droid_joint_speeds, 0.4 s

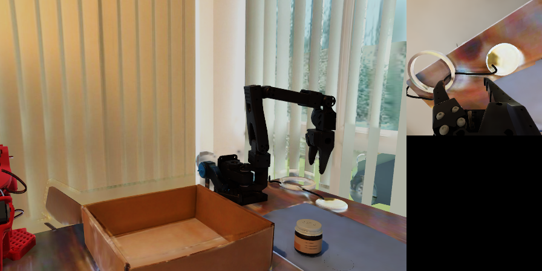R joints -72 -9 19 78 87, 51 173 71, 1 4 -100, 91 -41 -1, 52. Camera 587 -427 265, -87 47 -16, 48 88 1

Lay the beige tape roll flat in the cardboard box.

[-0.39, 0.20, -0.01, -0.13, -0.08, 0.54]
